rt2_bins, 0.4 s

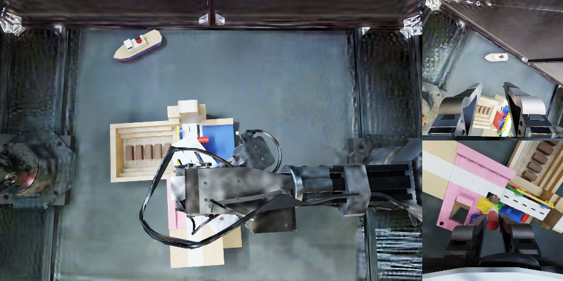R -21 17 223, 0 0 -100, 87 49 0, 16. L 196 361 394, 44 -24 -86, 39 -81 43, 32. Camera 0 1 699, 12 0 -99, 1 -100 0

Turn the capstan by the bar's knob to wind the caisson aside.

0 128 127 128 128 128 128 255 128 128 128 128 128 128 120
